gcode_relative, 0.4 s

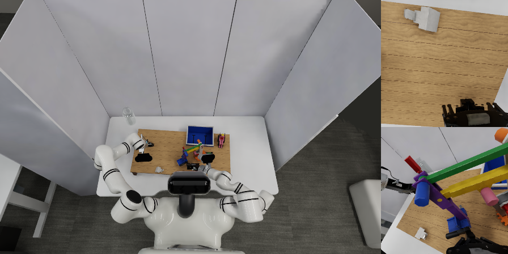R 320 -2 156, 47 57 -67, 31 -82 -48, 0. L 454 269 142, 35 0 -94, -7 100 -3, 10. Camera -162 13 1510, 48 -2 -87, -1 -100 2

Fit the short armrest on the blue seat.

T2 G91 G1 X-15.3 Y-43.2 Z4.4 A-1.3 B-0.1 C-16.3 S0.0
